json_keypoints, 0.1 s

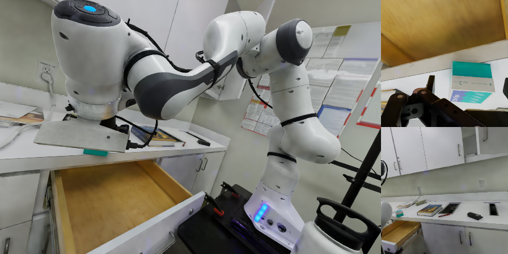R 450 468 67, 53 -34 -78, 49 87 -4, 88. Camera 23 623 250, 59 -80 -12, -74 -60 31
{"arm": {"points": [386.2, 508.8, 159.6, 423.8, 421.3, 68.9, 476.6, 515.4, 64.2]}}

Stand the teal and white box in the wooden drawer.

{"arm": {"points": [394.9, 519.7, 155.0, 435.4, 434.6, 63.2, 488.2, 528.8, 62.7]}}
